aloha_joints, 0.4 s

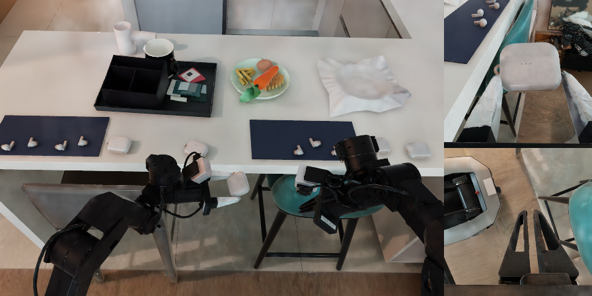R joints 14 117 -100 56 29 -54, 355 -159 90, 16 53 -83, 96 -28 1, 9. L joints -24 137 -67 -56 -50 7, 428 -1 52, 26 -95 -15, -96 -27 -1, 59. Camera 5 15 751, 61 2 -79, 6 -100 2
[-0.418, 2.393, -1.162, -0.981, -0.866, 0.127, 0.59, 0.244, 2.037, -1.746, 0.980, 0.508, -0.948, 0.09]

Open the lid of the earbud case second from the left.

[-0.506, 2.565, -1.323, -1.171, -1.026, -0.001, 0.19, 0.260, 2.124, -1.975, 1.185, 0.406, -0.953, 0.07]
